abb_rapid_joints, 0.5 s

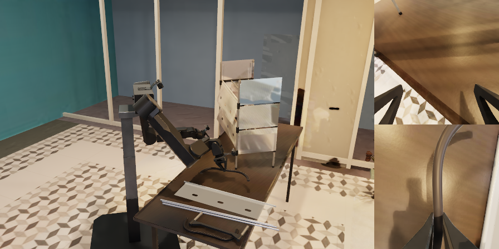R joints -41 27 68 -87 -39 -82 76, 578 -233 79, 28 -29 -92, -47 -87 13, 12. L joints 6 -9 -1 85 -1 -1 -34, 612 268 59, 84 8 -53, -2 -98 -18, 99. Torso joints 40. Base. Camera 12 -1987 1046, 17 92 -34, 98 -18 0
T_ROB_R: MoveAbsJ [-41.5,27.2,68.1,-86.8,-38.6,-81.7,76.1], vmax, fine, tool0;
T_ROB_R: g_MoveTo 12.0;
T_ROB_L: MoveAbsJ [6.3,-9.1,-1.0,85.3,-0.9,-0.9,-34.1], vmax, fine, tool0;
T_ROB_L: g_MoveTo 99.0;
Set_torso [40.0];
Set_base [0.0,0.0,0.0];

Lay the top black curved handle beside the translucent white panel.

T_ROB_R: MoveAbsJ [-37.4,23.0,62.7,-80.2,-40.4,-75.9,68.2], vmax, fine, tool0;
T_ROB_R: g_MoveTo 0.0;
